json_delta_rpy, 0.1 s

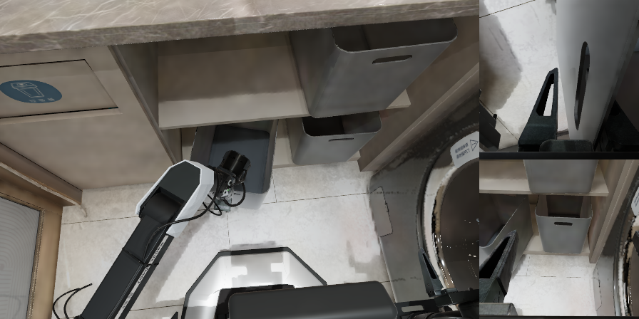R 132 -331 618, 98 3 -19, 3 -100 0, 101. L 373 57 246, 15 -4 -99, 96 -22 16, 26. Camera 117 40 1183, 36 -3 -93, -9 -100 0

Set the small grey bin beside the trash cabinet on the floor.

{"left": {"position": {"x": 0.7, "y": -0.5, "z": -1.9}, "rotation": {"roll": 0.0, "pitch": -0.1, "yaw": 0.0}}}
